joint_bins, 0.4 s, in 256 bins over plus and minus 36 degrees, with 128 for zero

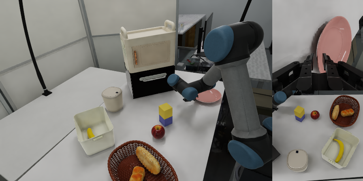R joints -214 -61 119 -151 -133 -5, 418 -321 45, -34 -60 -73, -37 -63 68, 20. Camera 170 690 758, 51 -68 -53, -83 -55 -10

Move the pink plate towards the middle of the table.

126 130 129 123 128 126 61
